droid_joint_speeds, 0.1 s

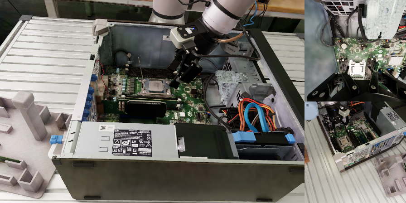R joints 85 -99 145 -139 -114 85, 322 -5 69, 1 -43 -90, 100 0 1, 67. Camera 810 -105 492, -67 7 -73, 2 100 8

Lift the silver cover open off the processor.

[-0.65, -0.21, 0.11, -0.07, 0.56, -0.64, 0.24]
